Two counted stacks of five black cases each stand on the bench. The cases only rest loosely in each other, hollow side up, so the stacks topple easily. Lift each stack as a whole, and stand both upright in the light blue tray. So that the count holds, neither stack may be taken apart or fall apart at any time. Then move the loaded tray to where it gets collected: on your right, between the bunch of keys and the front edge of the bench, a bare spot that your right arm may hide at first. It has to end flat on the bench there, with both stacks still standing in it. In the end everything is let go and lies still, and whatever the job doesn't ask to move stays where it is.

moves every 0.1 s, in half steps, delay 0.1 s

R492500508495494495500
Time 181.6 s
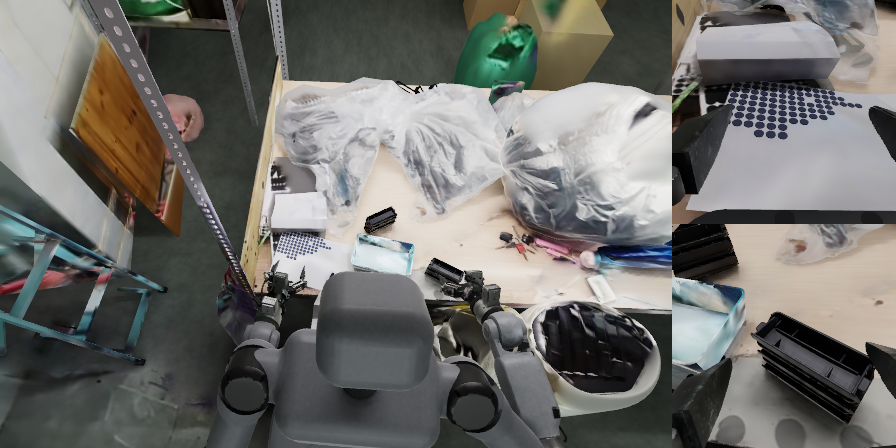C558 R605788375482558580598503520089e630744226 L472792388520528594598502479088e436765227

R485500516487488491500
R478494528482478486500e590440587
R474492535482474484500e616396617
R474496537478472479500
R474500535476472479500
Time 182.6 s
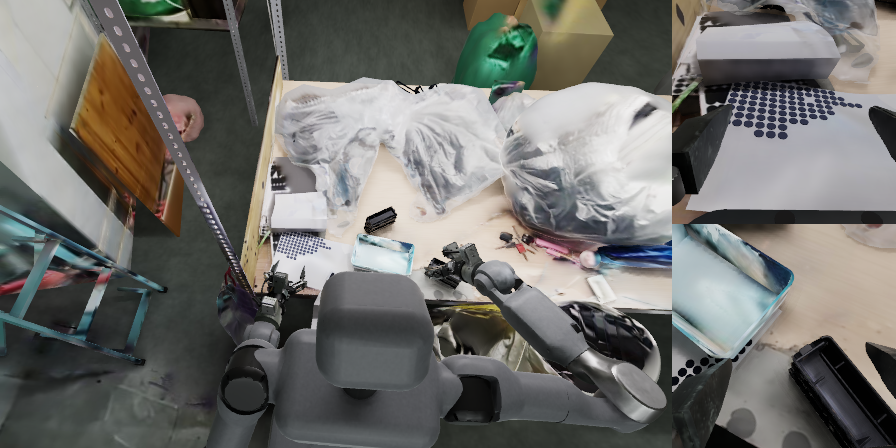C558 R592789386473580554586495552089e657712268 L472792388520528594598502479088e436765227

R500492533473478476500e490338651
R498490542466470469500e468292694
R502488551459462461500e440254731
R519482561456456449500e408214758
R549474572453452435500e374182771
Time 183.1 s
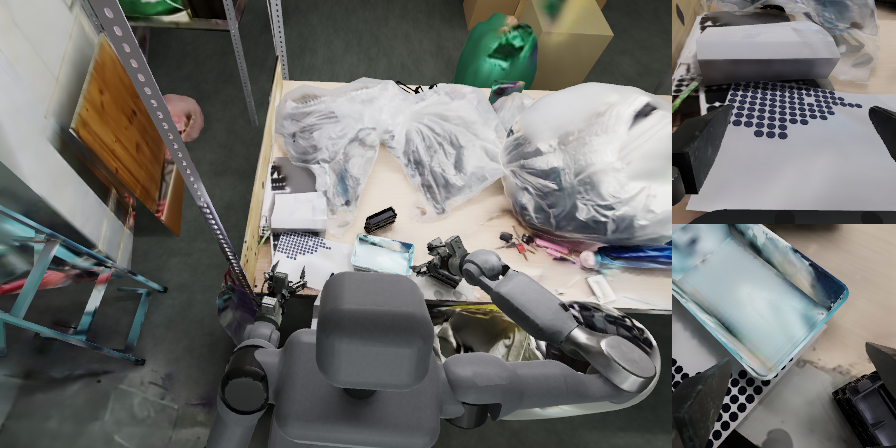C558 R576792388462582543579504562089e655708283 L472792388520528594598502479088e436765227

R582466583454448423500e337162772
R634456584466460420500e340168719
R680444587479476423500e351188655
R701432588491492432500e370230590
R677432575501502448500e397294542
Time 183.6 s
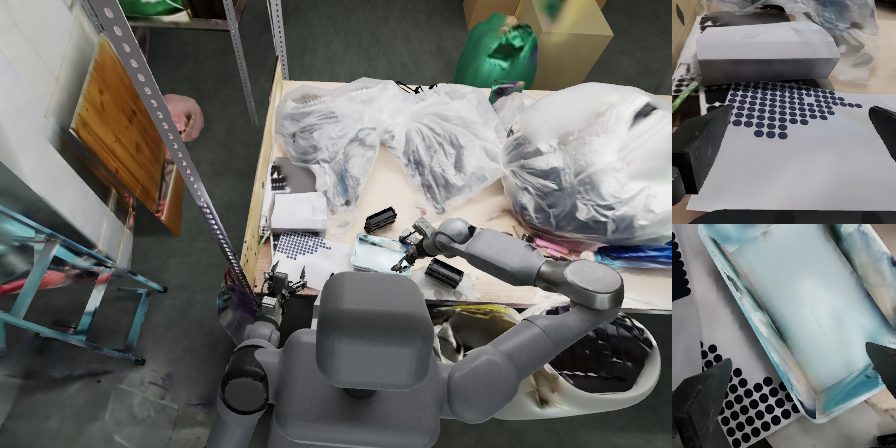C558 R565796390466593515560509580089e643686317 L472792388520528594598502479088e436765227

R620446552504506468500e429370514
R537476532493492481500
R483500529484476485500
R470502547484468483500e380472588
R463504550491464490500e388482573
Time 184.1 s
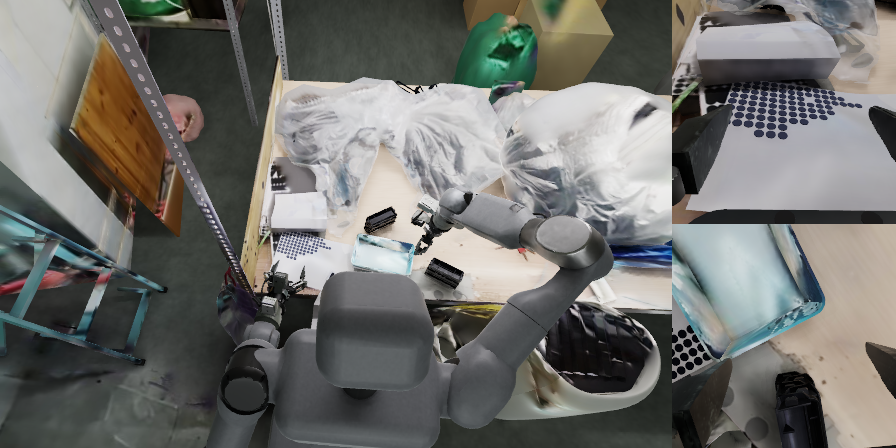C558 R580788401487599507553501585089e622660329 L472792388520528594598502479088e436765227

R468504553500462492500
R467508549500464498500
R461508549500462498500
R459508551501462498500
R455508550500462500500
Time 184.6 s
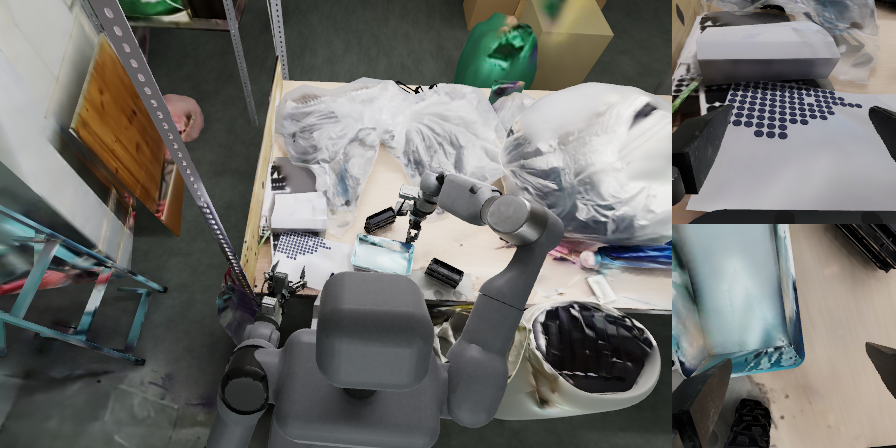C558 R571789413490600502521501598089e603661342 L472792388520528594598502479088e436765227

R457510550500462500500
R457510552500462500500
R457510552500460500500e467558533
R458512554502462500500e471564532
R452512547500466502500
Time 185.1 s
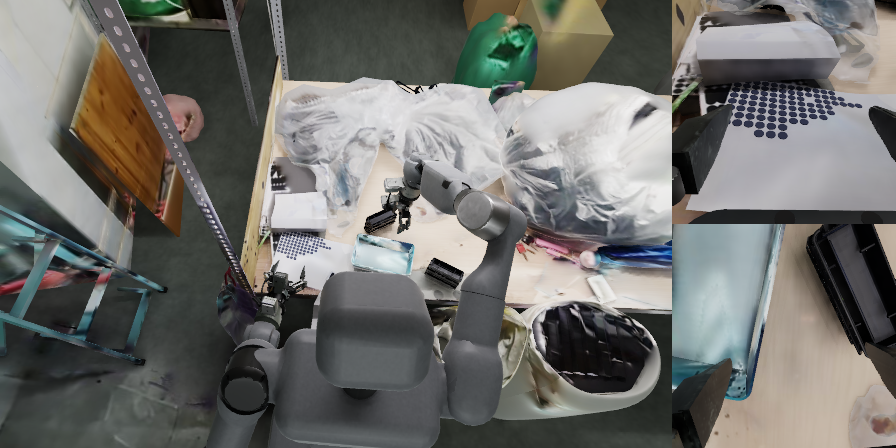C558 R562791423492600498488501599089e592670350 L472792388520528594598502479088e436765227

R458510537500470500500
R469506532500476500500
R484504520500488500500e494536510
R488504517502490500500e502534508
R481504513501490504500
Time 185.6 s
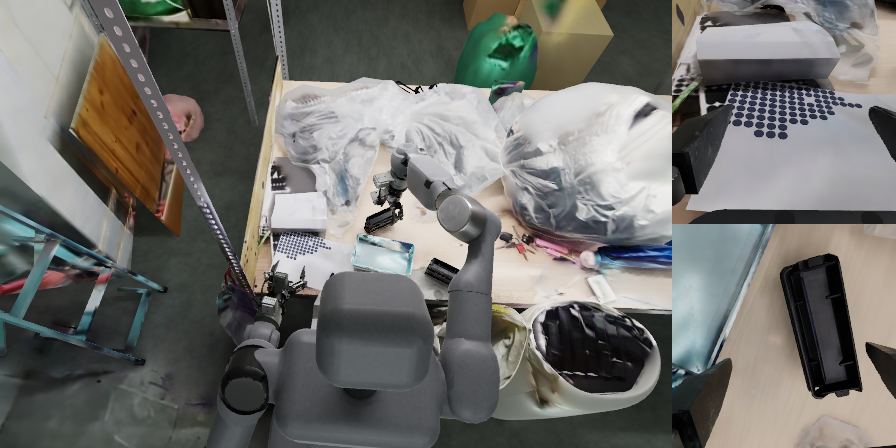C558 R554793432493600496465501594089e584681356 L472792388520528594598502479088e436765227

R481504513499490502500
R484504512498490500500
R487504514500490500500
R489504513500490500500
R488504511500490500500e491528504
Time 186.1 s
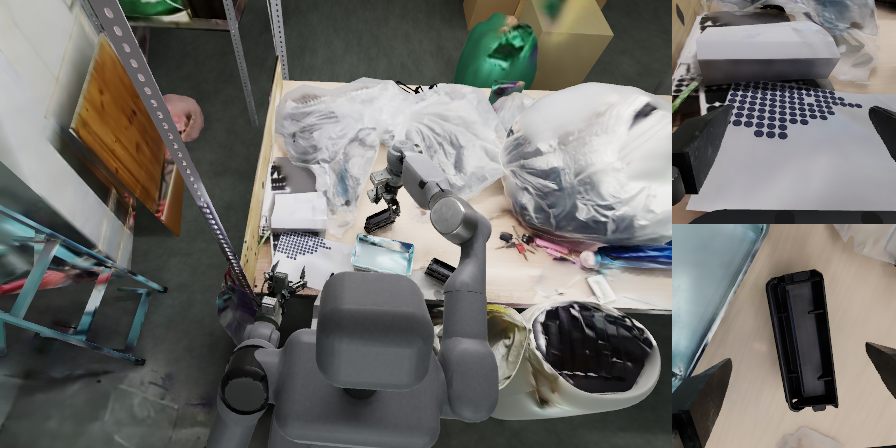C558 R551793435492600495457501590089e582687357 L472792388520528594598502479088e436765227

R490504509500494500500e497524503
R488502503
R496502501
hold
R498502499
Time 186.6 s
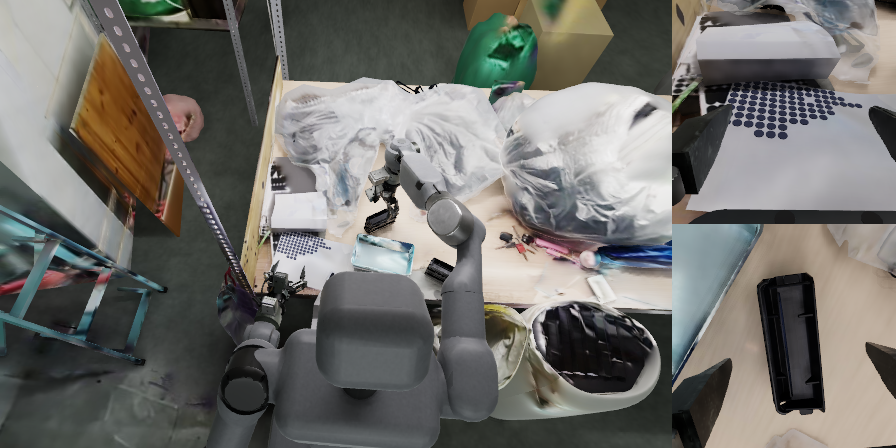C558 R550793437492600495454501589089e580691358 L472792388520528594598502479088e436765227

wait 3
R504520501500500500487
R509540502500500500487
R510562500500502500483
R508570500500502500490
R506548499500500498494
R504542499e500540500
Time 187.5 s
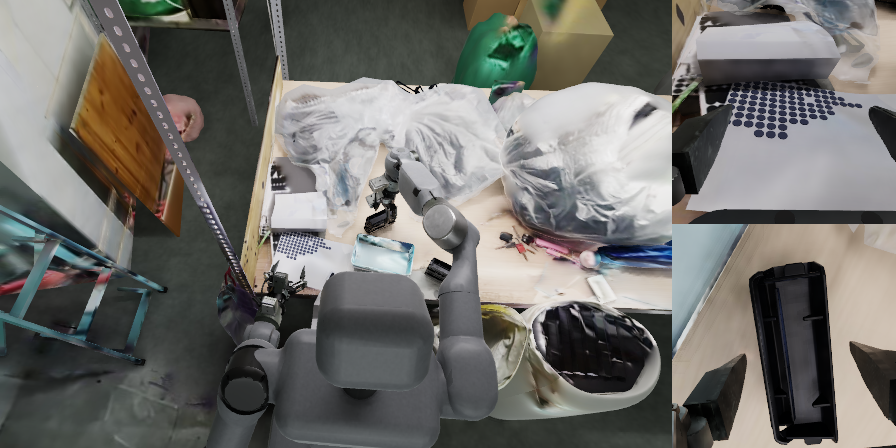C558 R551804437492600495454501589070e579698358 L472792388520528594598502479088e436765227

R501540504e500542500
R493544498
R500528498
R499522502
R499520504
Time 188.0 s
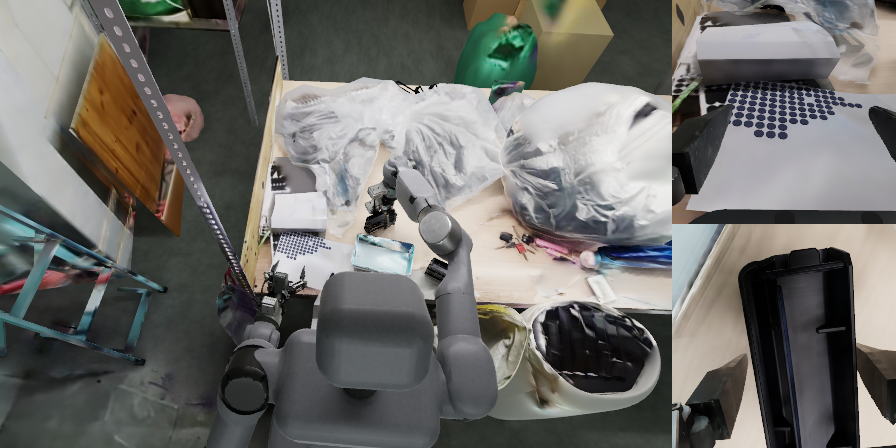C558 R552813437493600495454501589069e578706358 L472792388520528594598502479088e436765227

R498522500
R500520500
R502518501
R502516501
R502516501
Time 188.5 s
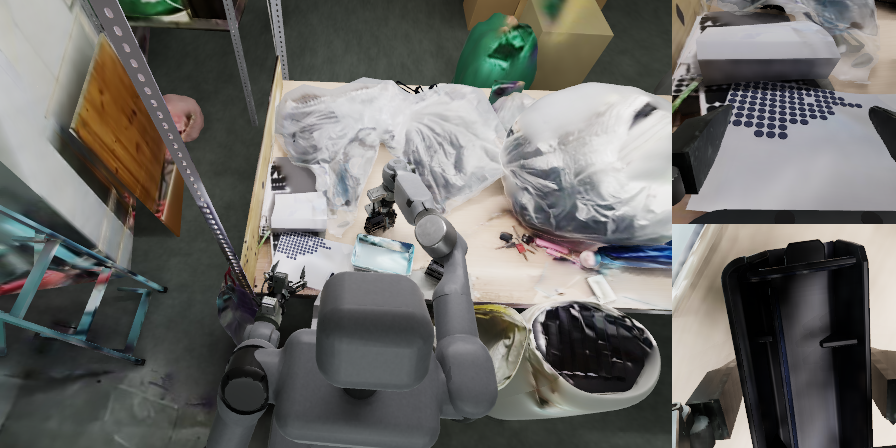C558 R551817437493600495454501589069e576710358 L472792388520528594598502479088e436765227

R500514502
R500508502500500500460
R502504501500500500460e508508498
R502500501500502500460e510504500
R496502499501504504460
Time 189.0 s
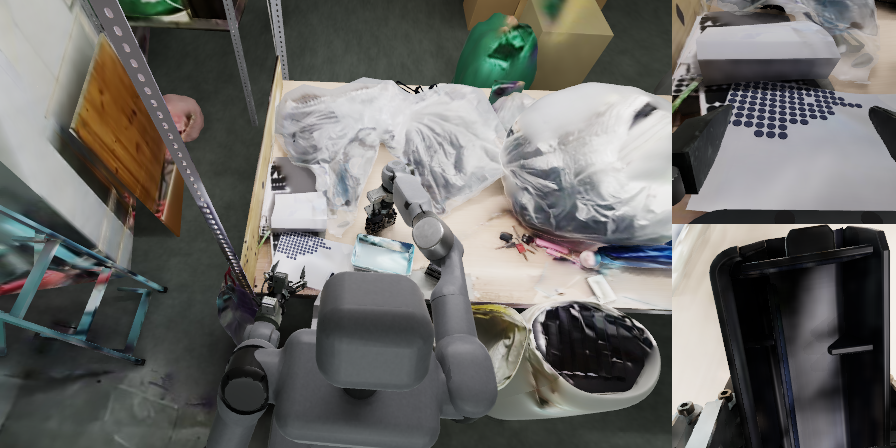C558 R552819437494600495453501588043e575713358 L472792388520528594598502479088e436765227

R501502498500502502460
R501502498500500500460
hold
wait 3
R501488498
R501474498
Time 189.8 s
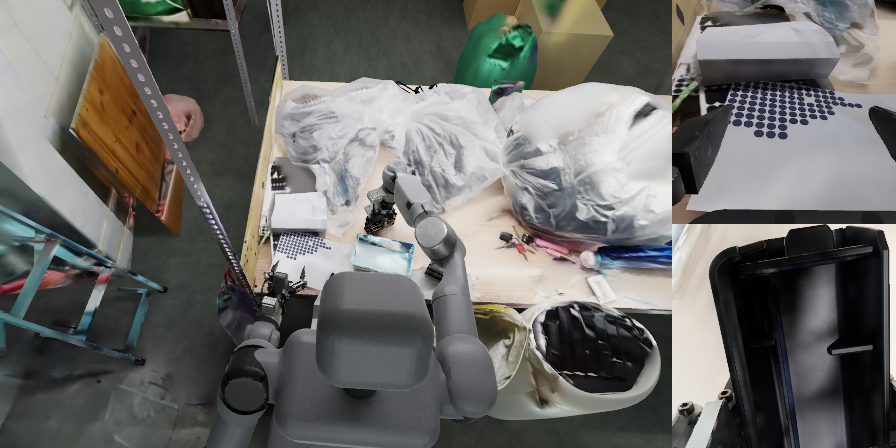C558 R551819437492600495454501589043e577711358 L472792388520528594598502479088e436765227

R503444503
R504422507
R498412499502504501490
R494416483500508502490
R487442464500520502490e566442486
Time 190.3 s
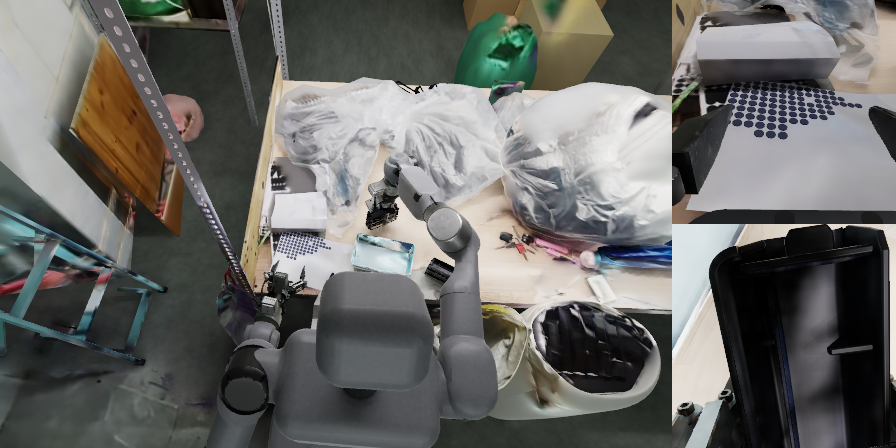C558 R551806435493600495456502590043e583701358 L472792388520528594598502479088e436765227

R484466452500532500490e572458482
R476486438499534502490
R475490434499532502490
R485490458500518502490
R487490466500514502490
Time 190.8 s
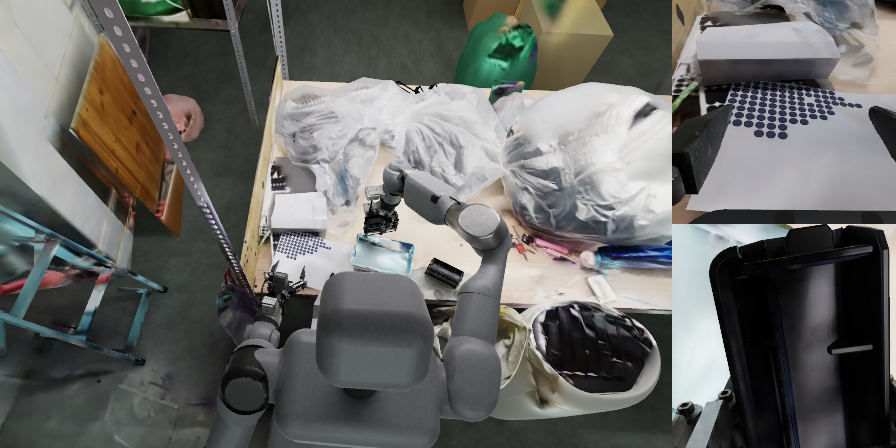C558 R548802422492600495481503598043e598692354 L472792388520528594598502479088e436765227

R487492466502520501490
R486494462500520502490
R490492478500512502490
R492490485500510502490
R492490485502510500490
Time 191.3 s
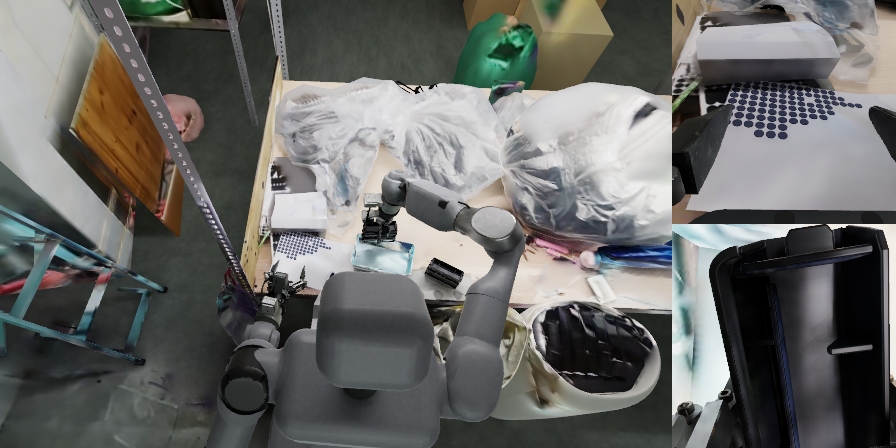C558 R546802414491600496495504600043e604690351 L472792388520528594598502479088e436765227

R492492485502510500490
R491492488502508501490
R496492491502508501490
R496492491500508502490e497474497
R494492491500508502490e493466498
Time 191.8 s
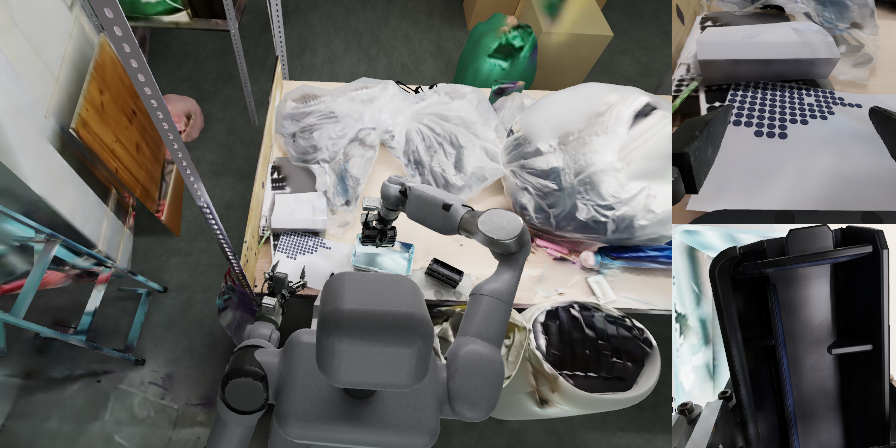C558 R545802410490599496504504600043e607689350 L472792388520528594598502479088e436765227

R503492495503506497490
R501494498
R498494500
R501492506
R501492506
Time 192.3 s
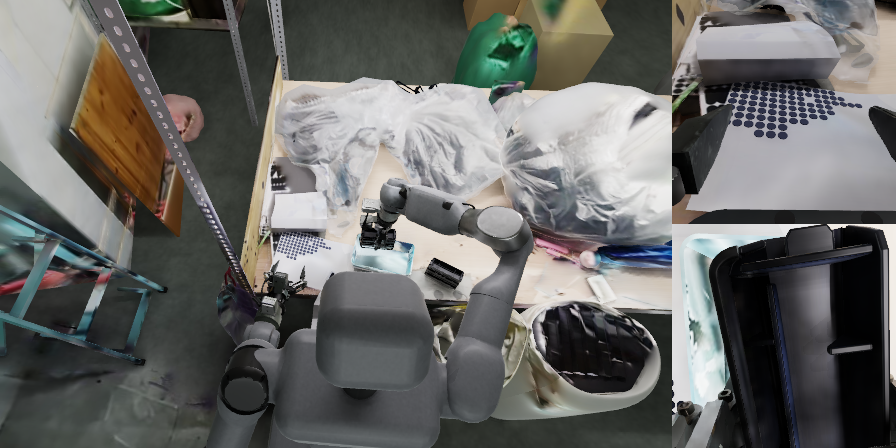C558 R544802408491600497507504600043e606686350 L472792388520528594598502479088e436765227

R500492506
R500492506
R499494504
R499496504
hold
hold
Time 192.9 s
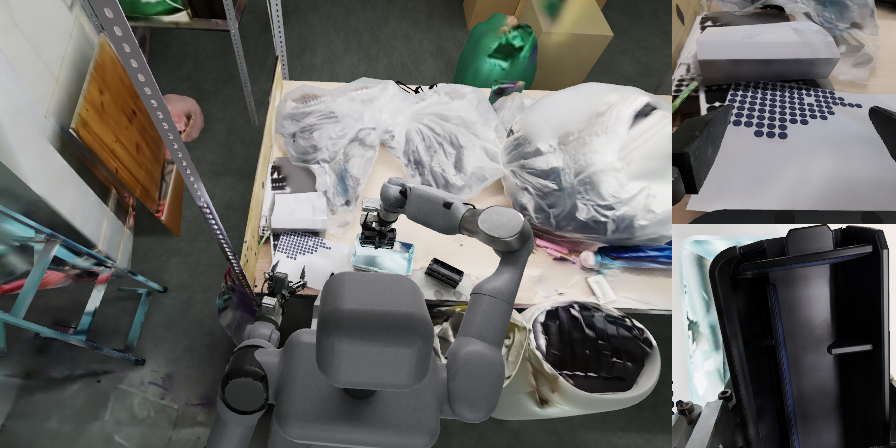C558 R544801408491600497507503600043e606686350 L472792388520528594598502479088e436765227

R500516502
R500532502
R499550496
R499552494e476512512
R501548496e474504513
R506534499
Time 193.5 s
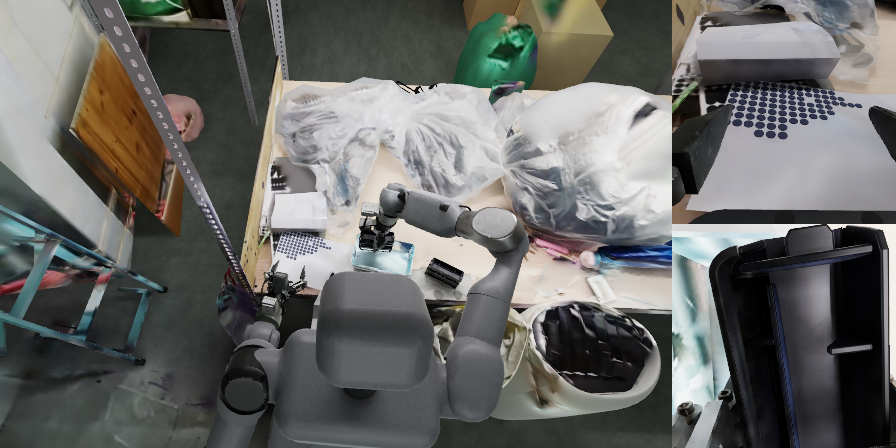C558 R544808409489599498508503600043e605688351 L472792388520528594598502479088e436765227

R504526501
R501526496
R501526496e481502507
R499522496e479496507
R504518499
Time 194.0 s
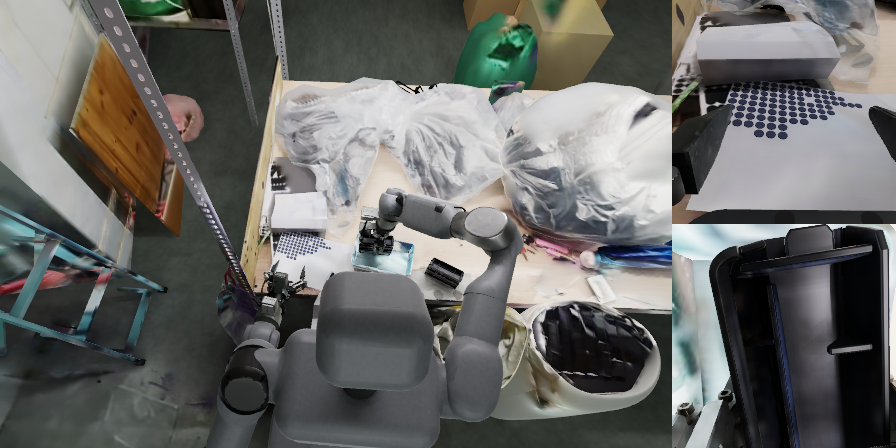C558 R544814409489599498508503600043e602690352 L472792388520528594598502479088e436765227

R502516501
R500518500
R499516496498498500514
R501510498498498500509e489498505
R501506498498500499508e490496502
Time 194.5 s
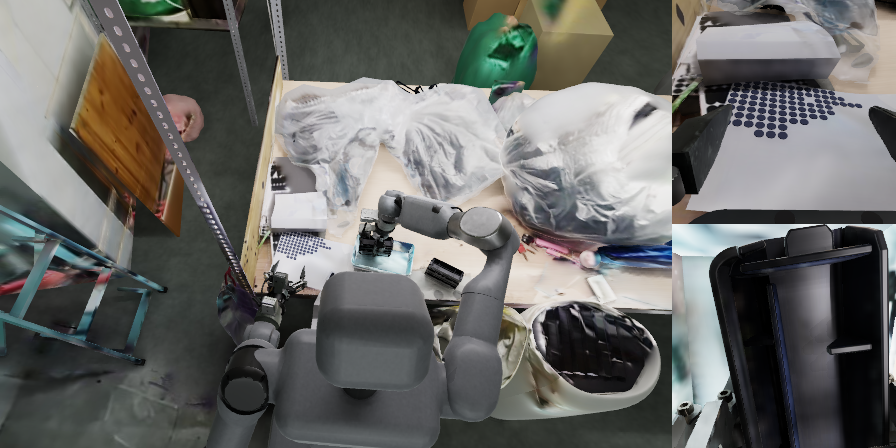C558 R544817409490599497507503600047e600690353 L472792388520528594598502479088e436765227

R502504500
hold
hold
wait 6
R502484500
R502468501
